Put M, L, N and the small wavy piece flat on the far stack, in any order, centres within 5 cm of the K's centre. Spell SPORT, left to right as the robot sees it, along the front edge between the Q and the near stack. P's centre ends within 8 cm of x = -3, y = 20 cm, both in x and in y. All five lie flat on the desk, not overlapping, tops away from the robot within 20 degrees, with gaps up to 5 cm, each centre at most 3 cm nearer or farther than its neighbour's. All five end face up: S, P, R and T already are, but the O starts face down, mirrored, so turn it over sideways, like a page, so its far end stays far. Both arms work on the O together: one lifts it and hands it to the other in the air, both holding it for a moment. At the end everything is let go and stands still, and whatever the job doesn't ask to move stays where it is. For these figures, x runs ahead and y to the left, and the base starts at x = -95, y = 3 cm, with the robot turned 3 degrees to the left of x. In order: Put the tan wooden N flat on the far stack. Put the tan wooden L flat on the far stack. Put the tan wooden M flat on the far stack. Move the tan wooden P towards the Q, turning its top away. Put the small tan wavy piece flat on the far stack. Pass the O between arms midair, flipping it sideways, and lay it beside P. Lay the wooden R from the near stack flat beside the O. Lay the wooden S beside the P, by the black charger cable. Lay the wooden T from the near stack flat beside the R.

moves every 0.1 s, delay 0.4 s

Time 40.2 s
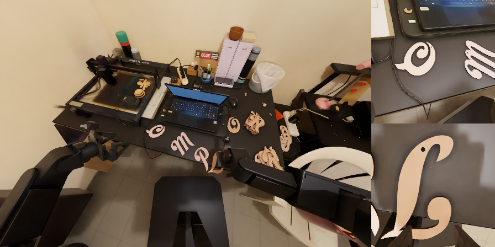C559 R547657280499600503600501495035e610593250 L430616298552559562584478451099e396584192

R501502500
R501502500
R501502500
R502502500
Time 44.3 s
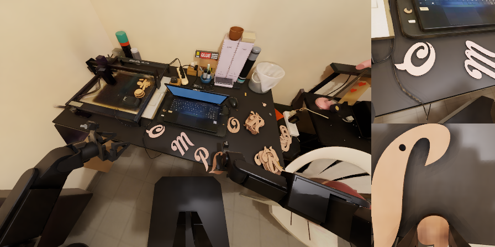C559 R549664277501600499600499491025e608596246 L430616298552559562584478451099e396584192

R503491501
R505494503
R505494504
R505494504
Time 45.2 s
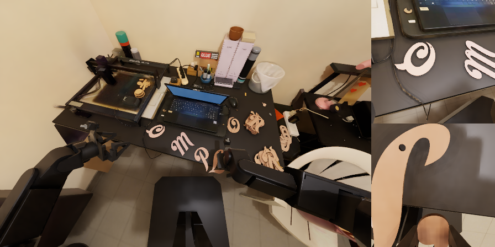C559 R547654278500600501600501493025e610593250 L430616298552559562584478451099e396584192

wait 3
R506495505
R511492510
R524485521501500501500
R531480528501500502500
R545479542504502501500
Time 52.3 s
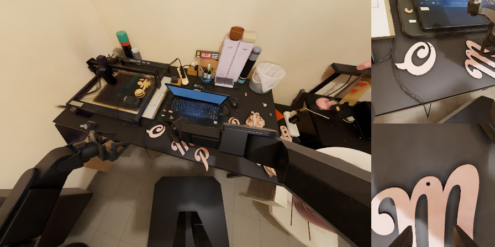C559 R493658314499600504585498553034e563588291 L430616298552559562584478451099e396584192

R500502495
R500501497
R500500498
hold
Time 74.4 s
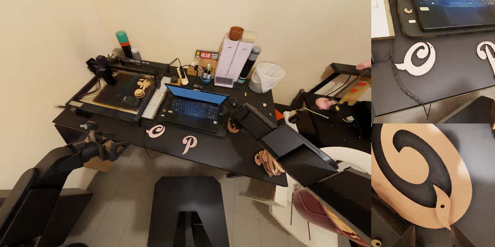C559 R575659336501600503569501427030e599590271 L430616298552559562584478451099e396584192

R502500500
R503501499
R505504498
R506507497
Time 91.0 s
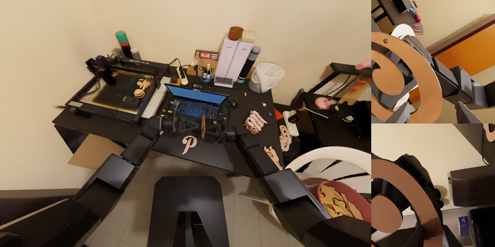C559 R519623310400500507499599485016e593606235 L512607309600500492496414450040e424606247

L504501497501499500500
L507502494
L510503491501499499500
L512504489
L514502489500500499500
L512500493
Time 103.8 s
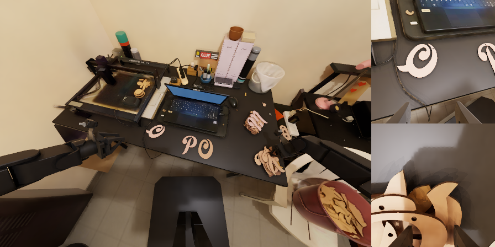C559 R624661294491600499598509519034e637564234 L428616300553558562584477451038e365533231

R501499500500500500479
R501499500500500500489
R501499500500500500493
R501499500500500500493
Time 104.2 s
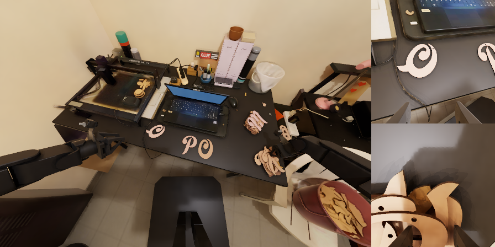C559 R624661294491600499598509519029e637564234 L428616300553558562584477451038e365533231

R501499500500500500493
R501494499
R501489500
R500480500
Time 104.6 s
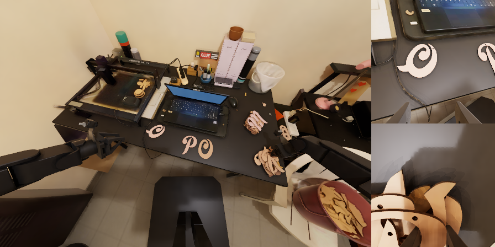C559 R624661294491600499598509519021e637564234 L428616300553558562584477451038e365533231

R501471501
R503472500
R502477500
R500486501
R500492500
R501494499
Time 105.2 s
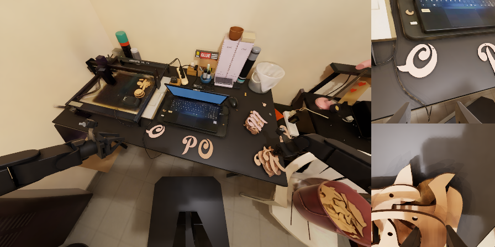C559 R624655294491600498598509519021e638561233 L428616300553558562584477451038e365533231

R502494499
R502495499
R502495500
R502495501
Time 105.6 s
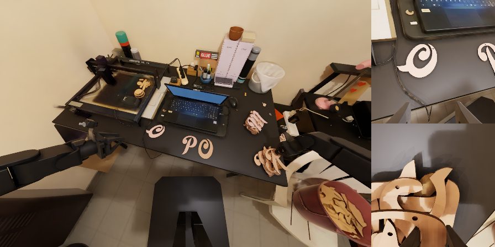C559 R623652294491600499598509520021e640558232 L428616300553558562584477451038e365533231

R500497500
hold
hold
hold
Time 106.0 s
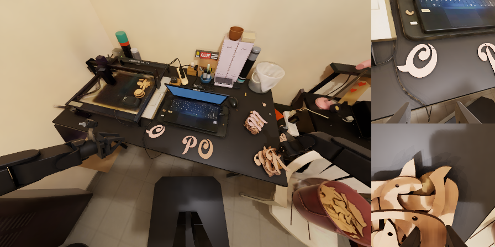C559 R624651294491600499598509520021e640557232 L428616300553558562584477451038e365533231

hold
R492500502500502500490
R483500503500504499490
R460502506501505500490
R442505508501506500490
R421508510501506502490
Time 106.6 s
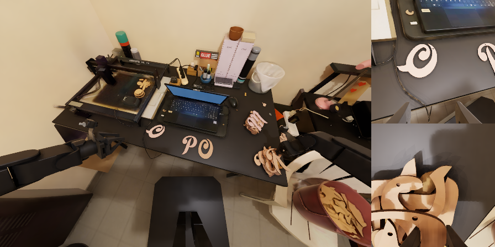C559 R624651294492600499598509519021e640558232 L428616300553558562584477451038e365533231

R414506514502507502490
R410505516503507502490
R410503517503507502490
R414506515502507501490
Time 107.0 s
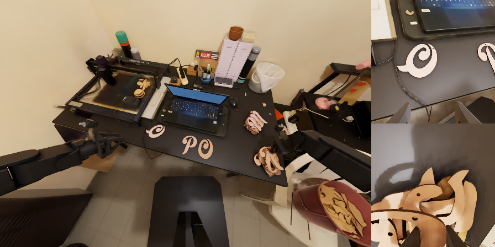C559 R614651295498600499600502505021e637564232 L428616300553558562584477451038e365533231

R417508515502507501490e456537538
R440519511501503502490e466525530
R465528508501497501490
R490529502
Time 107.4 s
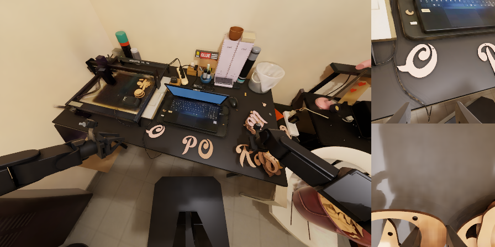C559 R586653299501600500599499489021e624582238 L428616300553558562584477451038e365533231

R495523498
R493512498
R491506499
R491504499
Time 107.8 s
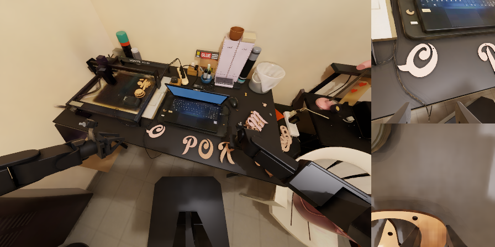C559 R567660303500600503599500484021e613592246 L428616300553558562584477451038e365533231

R491504499
R491504499
R491504499
R492503499
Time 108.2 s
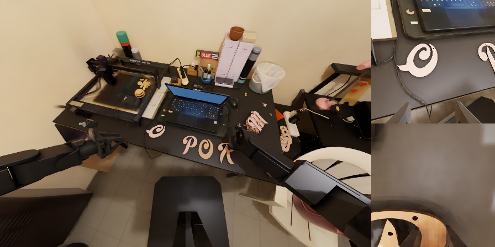C559 R568663303501600503599499484021e611593246 L428616300553558562584477451038e365533231

R496501500
hold
hold
hold
R499500500500500500520
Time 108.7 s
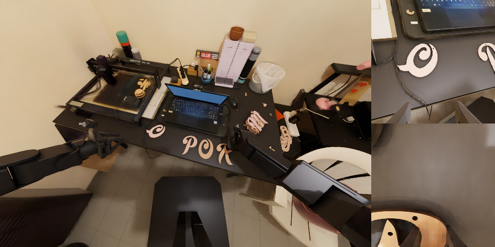C559 R566664303501600502599500484021e610594246 L428616300553558562584477451038e365533231

R499500500500500500520
R499499500500500500514
hold
hold
hold
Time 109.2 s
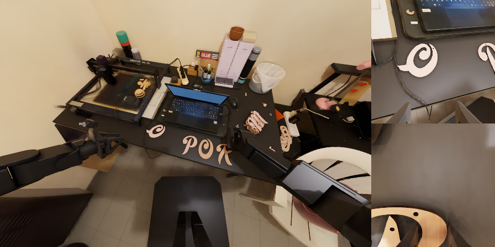C559 R566664302501600501599500484031e610594246 L428616300553558562584477451038e365533231

hold
R500491500
R500483500
R507468500501498500500
R518457500503496500500
R544458497505489499500e550453493
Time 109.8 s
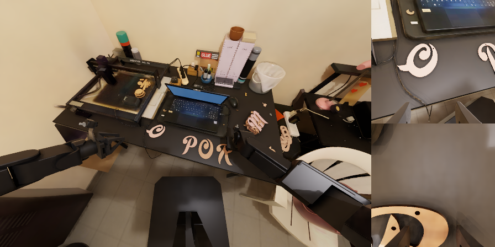C559 R566664302501600501599500484038e610594246 L428616300553558562584477451038e365533231

R559465489503482501500e559439484
R575475484502480498500
R573484480502482499500
R571490476501482500500
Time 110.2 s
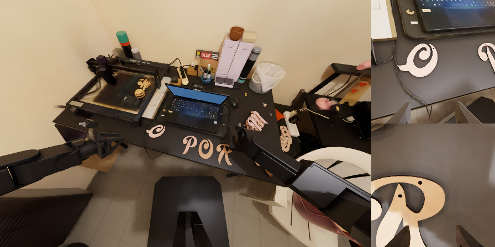C559 R567655299497600499599503489038e616588245 L428616300553558562584477451038e365533231

R577491478500482499500
R583495481500484497500
R582498482500484497500
R561514485499491496500
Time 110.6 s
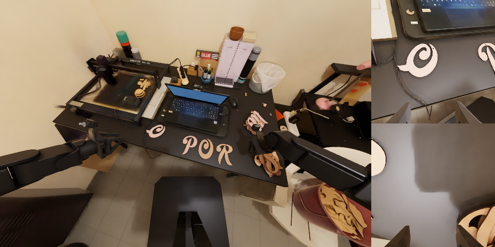C559 R589647293491600501597508521038e635565238 L428616300553558562584477451038e365533231

R545530491499499494500
R516532493
R501528495
R501513499
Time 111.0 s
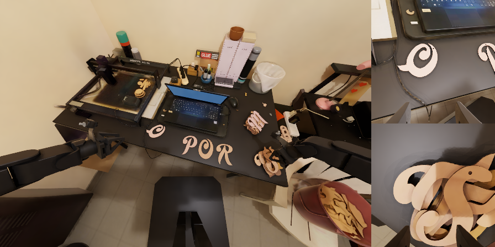C559 R613646286488599501588510547038e643547234 L428616300553558562584477451038e365533231

R505503503
R506497505
R504497505
R504497504
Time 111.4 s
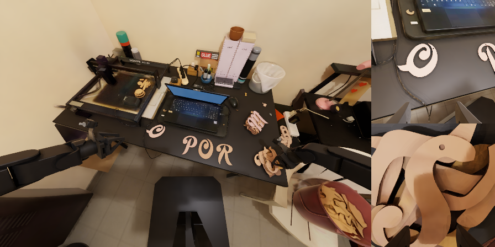C559 R620657282490600499588509547038e642551234 L428616300553558562584477451038e365533231

R504497504
R503498502
R503498501
R502498501
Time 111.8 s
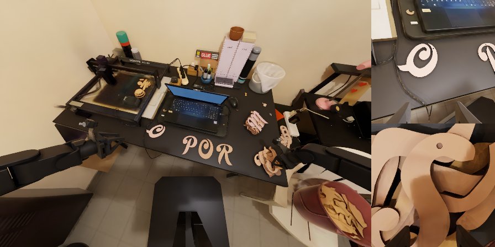C559 R620658283491600499588509547038e642552235 L428616300553558562584477451038e365533231

R502498501
R501499501
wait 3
R499501501
R498503502
R499505502
R496508501
R494510499
R493509498
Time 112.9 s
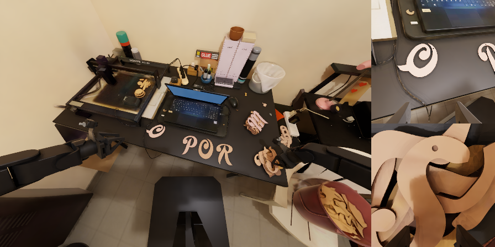C559 R621658284492600499588508547038e642552235 L428616300553558562584477451038e365533231

R495506497
R495504497
R495503497
R495503497
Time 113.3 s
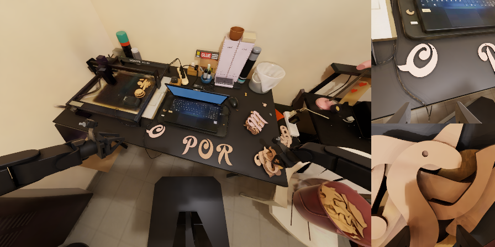C559 R622659285492600500588507547038e641553235 L428616300553558562584477451038e365533231

R495503497
R495503497
R495503497
R495503498
R496502498
R496502498
R497502498
R497502497
R498502497
R497502498
R497501498
R498502498
R497502498
R498502497
R498501497
R498501497
R498501498
R497501499
R496494497
R494487495500500499500
R494489497
R496493495
R506494498
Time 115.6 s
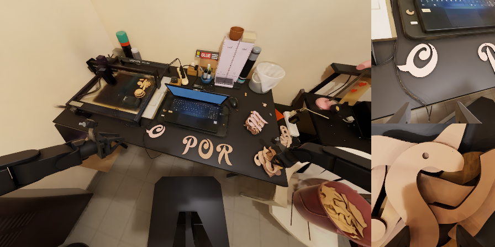C559 R621660285492600500588507547038e641554235 L428616300553558562584477451038e365533231

R507494498
R507494499
R507494498
R506494499
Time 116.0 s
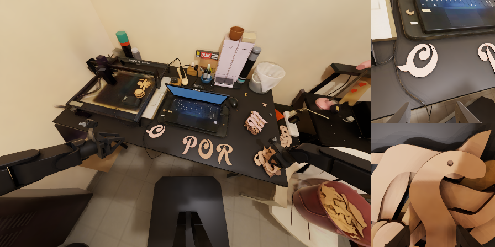C559 R617660284491600501588507547038e641554235 L428616300553558562584477451038e365533231

R505495501
R502496502
R501497502
R501498501
hold
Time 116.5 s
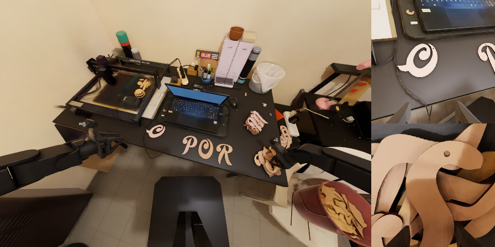C559 R618659283492600500588507547038e641553235 L428616300553558562584477451038e365533231

hold
R501500501
R503502502
R503504502
R503506502
R502508501
R500508502
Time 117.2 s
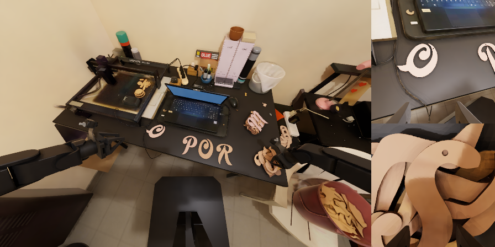C559 R618659283492600500588507548038e641553235 L428616300553558562584477451038e365533231

R497507503
R495505503
R496504504
R496503504
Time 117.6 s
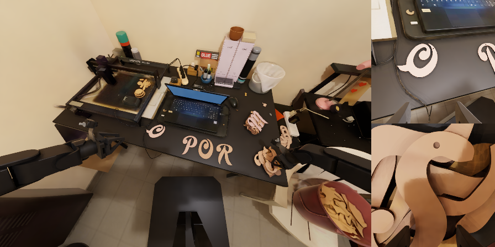C559 R620659283493600499588506547038e641553235 L428616300553558562584477451038e365533231

R496503504
R496503502
R499502501
hold
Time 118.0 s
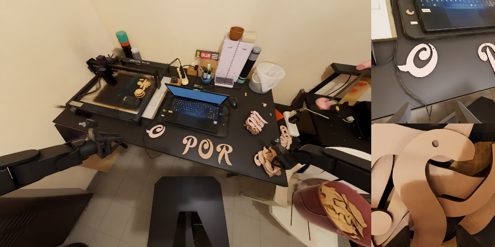C559 R620660283493600499588506547038e641554235 L428616300553558562584477451038e365533231

hold
hold
hold
hold
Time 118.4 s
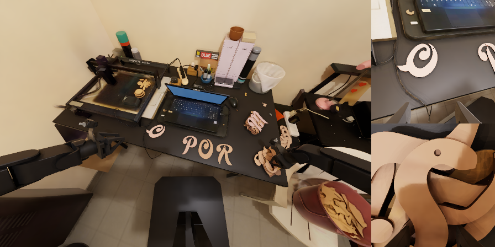C559 R620661284493600500588506547038e641555235 L428616300553558562584477451038e365533231

hold
R500499500500501500481
R500499500501501500481
R499499499500500500490
R499499498500500500494
R499499499500500500494
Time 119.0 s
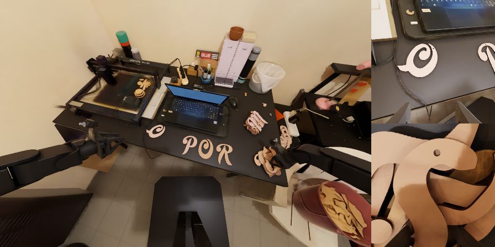C559 R620661283493600500588506547034e641555235 L428616300553558562584477451038e365533231

R500499499500500500494
R500494501500500500504
R500489500
R500479501
R503471500
R507472499
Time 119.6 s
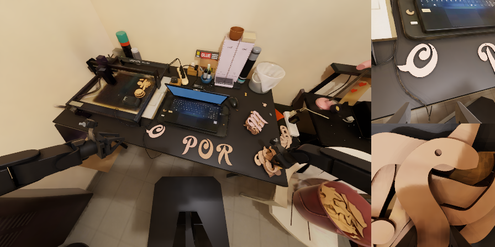C559 R619661284493600500588506547026e641554235 L428616300553558562584477451038e365533231

R505477502
R501486501
R502492500
R504495500
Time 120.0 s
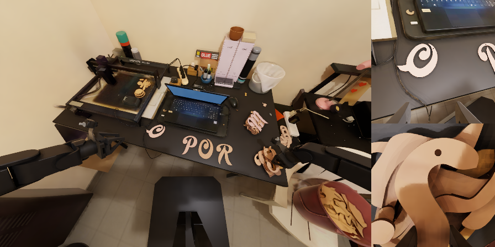C559 R618655283492600500588507547026e642551235 L428616300553558562584477451038e365533231

R505495500
R505495500
R504495501
R501497501
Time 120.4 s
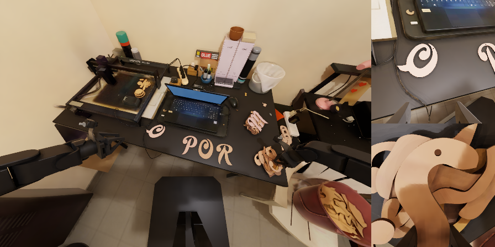C559 R618652283492600500588507547026e643547234 L428616300553558562584477451038e365533231

hold
hold
hold
hold
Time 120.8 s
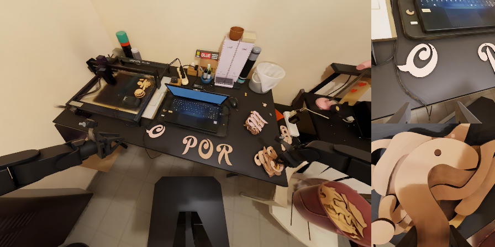C559 R619651284493600500588506547026e643546234 L428616300553558562584477451038e365533231

R493499502
R485499504
R465499508501501501500
R450500512
R427501516502499504500
R420499521503500503500
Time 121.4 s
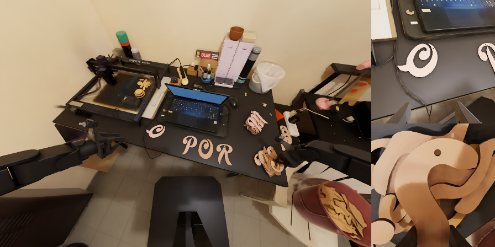C559 R619651283494600499589505546026e643547234 L428616300553558562584477451038e365533231

R416498522503500503500
R415500517502499504500
R415500517502499504500
R418499517502499503500
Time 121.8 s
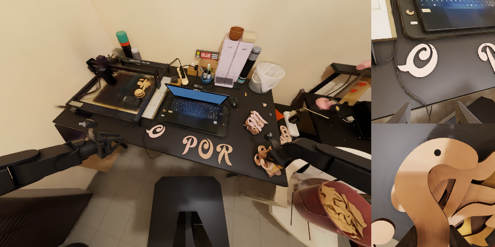C559 R604650286498600499591502542026e640556235 L428616300553558562584477451038e365533231

R418498518502499503500
R419498517501500502500
R420497518e450531546
R420498518501499502500e448523551
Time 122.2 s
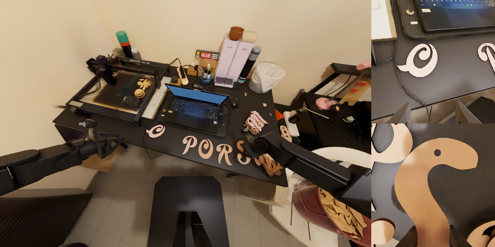C559 R576650292499600500592501538026e629575241 L428616300553558562584477451038e365533231

R427499519501499499500
R426501517501500499500
R424502515500500500500
R426501517501500499500e435501549
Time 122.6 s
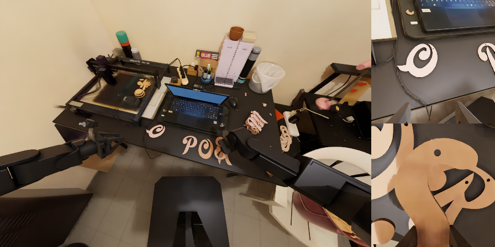C559 R547649298497600500593503536026e611590254 L428616300553558562584477451038e365533231

R428502520502501498500e434493550
R430503521502499497500
R432513516
R437522513500500497500e430493519
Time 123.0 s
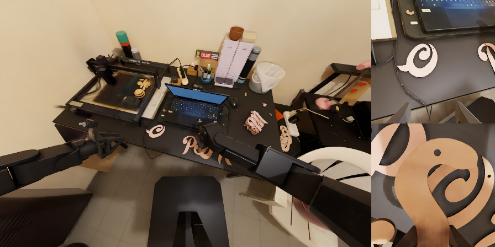C559 R520649302497600500595503532026e588597268 L428616300553558562584477451038e365533231

R462531508499501496500e451493513
R483532511502499496500
R497527505
R501520502499501497500
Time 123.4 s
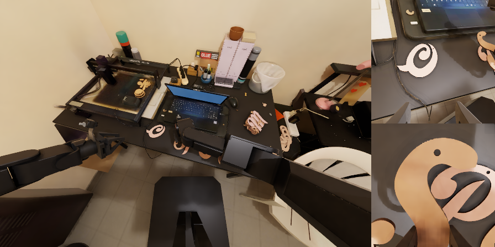C559 R493652309497600501595503530026e564597280 L428616300553558562584477451038e365533231

R494508498
R490500498e492496503
R491497499
R493497502
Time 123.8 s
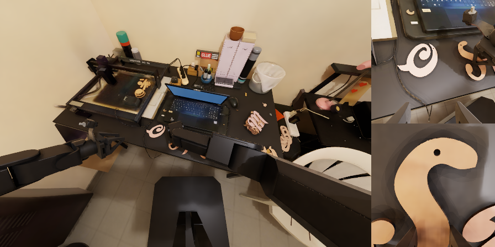C559 R488663312501600502595499530026e553596282 L428616300553558562584477451038e365533231

R493497501
R493497501
R493497501
R495497501
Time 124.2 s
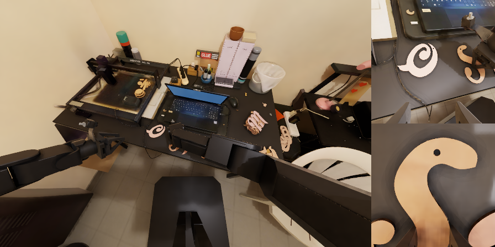C559 R488665311500600500596500529026e552596282 L428616300553558562584477451038e365533231

R499498503
R501499503
R501499502
hold
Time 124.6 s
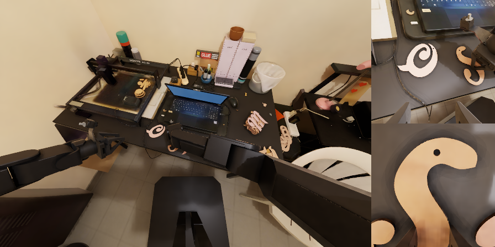C559 R486665310500600500595500530026e551596282 L428616300553558562584477451038e365533231

hold
hold
hold
R500500500501500500514
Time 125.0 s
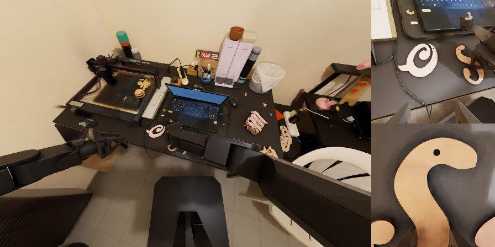C559 R486665311500600501595500530026e551596282 L428616300553558562584477451038e365533231

R500500500501500500508
hold
hold
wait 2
R500492498
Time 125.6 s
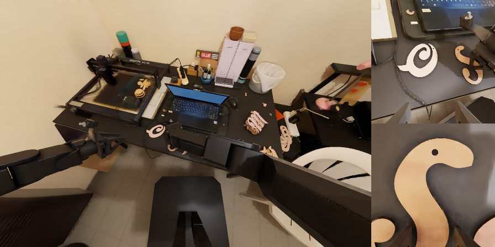C559 R486665311500600501595499530035e551596282 L428616300553558562584477451038e365533231

R500483498
R507468500501497501500
R517457504502494501500
R544463505503483501500e560471527
R562471501504472502500e579464525
R578482499504468500500
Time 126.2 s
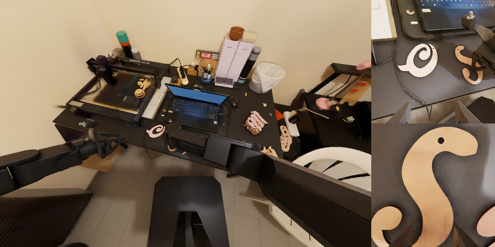C559 R485661309501600500595500530034e553595284 L428616300553558562584477451038e365533231

R576489494502469500500
R571494491501469501500
R572494492501469501500
R577494496502471500500e563450491
